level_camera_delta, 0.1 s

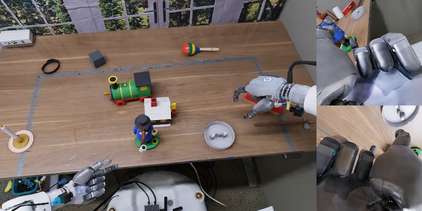R 286 694 395, -14 99 -5, 31 -1 -95, 55, tips -52 -136 228, -47 -203 229, -17 -148 123, 4 -150 118, 19 -160 112. L -152 773 224, 90 -28 33, 31 95 -4, 35, tips -70 137 224, -70 183 225, -34 144 125, -13 145 122, 3 153 113. Camera 879, 0 86 50, 100 0 0

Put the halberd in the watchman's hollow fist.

R566505511501508497503t500500500i500500500 L500500500500500500502t500500500i500499500l500500500
